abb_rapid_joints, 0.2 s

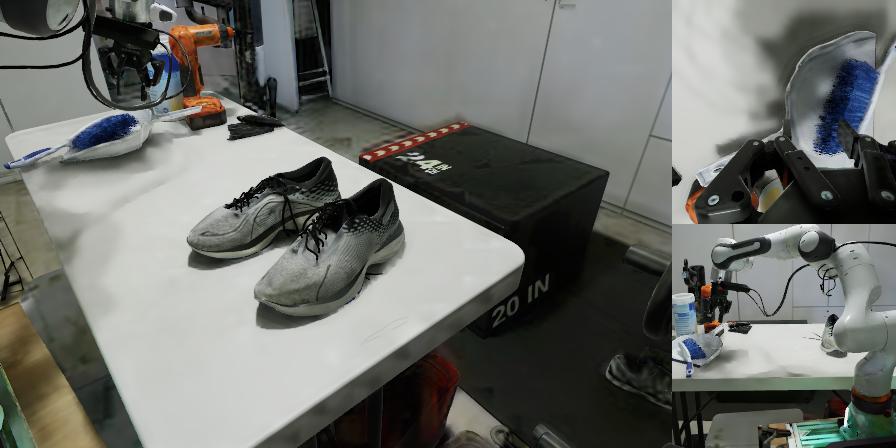R joints 9 44 45 -74 -15 109 5, 528 504 133, -18 20 -96, -66 71 27, 51. Camera 136 -601 449, 57 61 -54, 72 -69 -3
MoveAbsJ [8.6,44.0,44.9,-74.0,-14.9,109.4,5.2], vmax, fine, tool0;
g_MoveTo 51.5;

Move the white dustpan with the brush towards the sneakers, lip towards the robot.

MoveAbsJ [7.6,46.4,46.2,-70.1,-12.8,106.1,1.0], vmax, fine, tool0;
g_MoveTo 51.7;
